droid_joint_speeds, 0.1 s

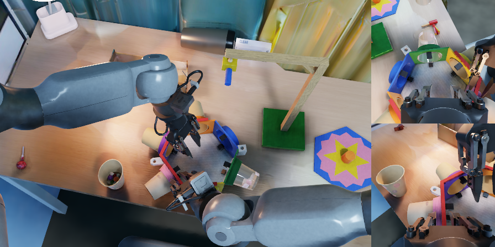R joints 19 59 -94 116 100 -7 42, 394 62 102, 42 45 -79, 72 -69 0, 29. L joints -23 -61 77 -78 -29 14 59, 467 27 140, -17 -38 -91, -92 38 2, 39. Camera 120 -13 1089, 40 7 -91, 18 -98 0

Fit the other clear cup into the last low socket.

[0.16, -0.19, 0.02, 0.33, 0.06, -0.02, 0.18, 0.66, 0.07, 0.16, -0.01, 0.18, -0.01, -0.71, 0.23, 0.65]
